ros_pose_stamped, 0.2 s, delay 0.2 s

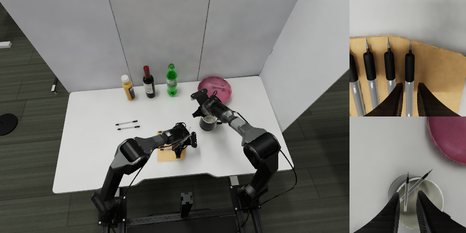R 399 -159 155, 43 0 -90, 33 -93 16, 17. L 260 -6 24, 6 10 -99, -100 5 -5, 14. Camera -133 16 1063, 49 -2 -87, -8 -100 -2
right_pose: {position: {x: 0.3986, y: -0.1589, z: 0.1550}, orientation: {x: 0.959, y: 0.179, z: 0.218, w: 0.042}}
right_gripper: {position: 0.0170}
left_pose: {position: {x: 0.2604, y: -0.0061, z: 0.0240}, orientation: {x: -0.690, y: 0.721, z: 0.016, w: 0.056}}
left_gripper: {position: 0.0144}

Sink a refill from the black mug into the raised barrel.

right_pose: {position: {x: 0.4164, y: -0.1575, z: 0.1349}, orientation: {x: 0.965, y: 0.176, z: 0.195, w: 0.026}}
right_gripper: {position: 0.0174}
left_pose: {position: {x: 0.2919, y: 0.0572, z: 0.0589}, orientation: {x: -0.704, y: 0.709, z: 0.017, w: 0.050}}
left_gripper: {position: 0.0216}
